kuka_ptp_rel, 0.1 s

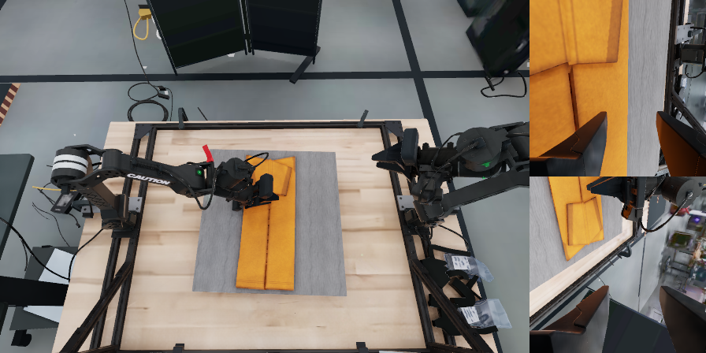R joints 10 47 73 -62 25 -82, 35 -235 364, 29 80 -53, 2 55 84, 33. L joints 7 97 52 9 7 -85, 31 -2 133, -2 -81 -58, -3 -58 81, 33. Camera -258 13 926, 42 0 -91, -1 -100 -1

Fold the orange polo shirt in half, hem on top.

R: GRIP(33.9)
L: PTP_REL {A1 0.00, A2 0.01, A3 -0.08, A4 0.10, A5 0.01, A6 0.03}
L: GRIP(33.7)
